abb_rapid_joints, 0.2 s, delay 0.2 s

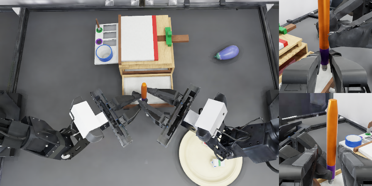R joints 16 14 41 54 -68 -27, 32 -2 188, 54 84 0, 84 -54 0, 26. L joints -16 17 43 -53 -67 24, 35 9 152, 54 -84 -6, -84 -54 0, 11. Camera -116 8 679, 30 1 -95, -1 -100 -1
T_ROB_R: MoveAbsJ [15.7,14.1,41.5,53.7,-67.6,-27.5], vmax, fine, tool0;
T_ROB_R: g_MoveTo 26.2;
T_ROB_L: MoveAbsJ [-15.9,17.0,43.4,-53.3,-67.2,23.5], vmax, fine, tool0;
T_ROB_L: g_MoveTo 10.8;

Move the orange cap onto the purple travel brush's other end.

T_ROB_R: MoveAbsJ [15.4,14.1,41.4,53.7,-67.6,-27.5], vmax, fine, tool0;
T_ROB_R: g_MoveTo 20.8;
T_ROB_L: g_MoveTo 0.3;
